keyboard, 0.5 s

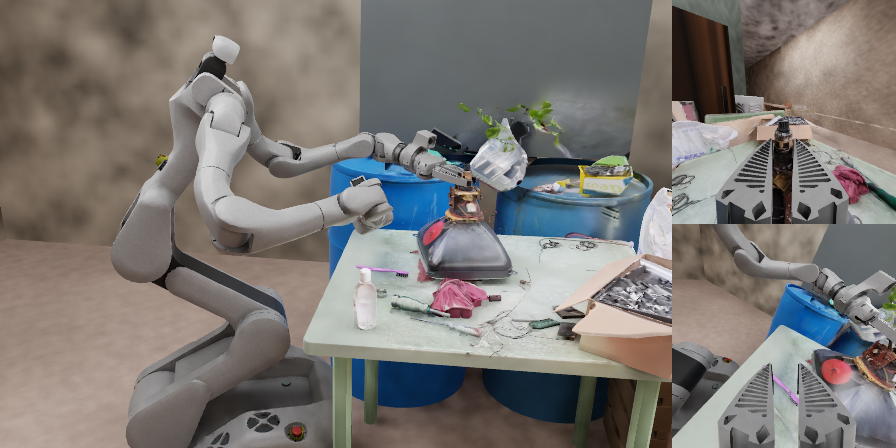R 98 658 1783, 5 52 86, 91 -37 17, 45. L 378 563 1906, 66 12 -74, -74 -1 -67, 34. Base. Camera 827, 0 34 94, 100 0 0

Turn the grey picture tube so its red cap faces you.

L> d1 w2 e11 x34
